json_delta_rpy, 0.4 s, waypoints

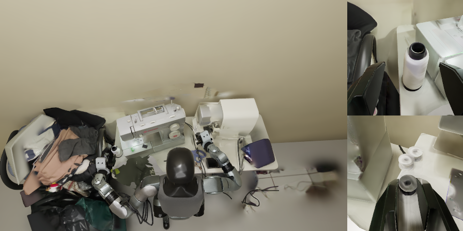R 327 -112 128, 79 45 -42, 50 -87 0, 18. L 172 411 139, 94 -4 -33, -3 -100 2, 60. Camera -132 46 1182, 49 0 -87, 3 -100 2

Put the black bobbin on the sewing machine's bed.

{"right": {"position": {"x": -42.7, "y": 64.7, "z": 37.4}, "rotation": {"roll": -1.3, "pitch": 2.8, "yaw": 5.9}, "grip": 0.07}, "left": {"position": {"x": 0.2, "y": -0.2, "z": 0.1}, "rotation": {"roll": 0.0, "pitch": 0.0, "yaw": -0.1}, "grip": 0.74}}
